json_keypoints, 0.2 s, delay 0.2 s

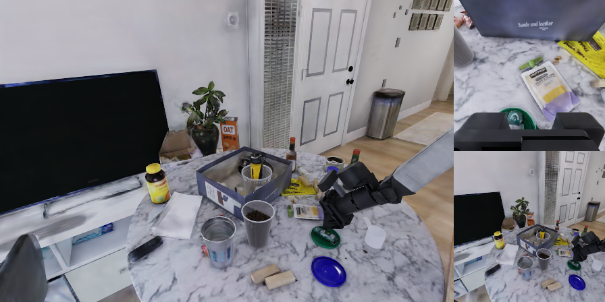R 437 0 26, 68 5 -73, 8 -100 1, 21. Camera 255 596 572, 67 -61 -43, -70 -72 -6
{"arm": {"points": [355.4, -5.5, 113.4, 435.5, 20.2, 25.4, 438.7, -20.2, 25.9]}}

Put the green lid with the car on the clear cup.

{"arm": {"points": [356.4, -10.3, 115.6, 436.8, 14.5, 27.6, 439.5, -26.7, 28.1]}}
